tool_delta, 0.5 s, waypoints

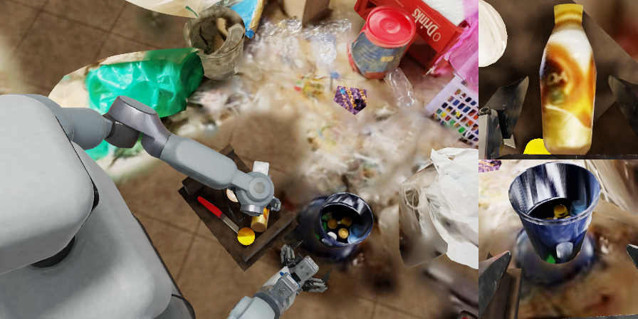R 206 1145 124, 60 59 53, 67 -2 -74, 101. L 72 1311 295, 11 99 9, 98 -9 -17, 73. Camera 1371, 0 95 33, 100 0 0

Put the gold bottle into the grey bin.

L498496514501500500498
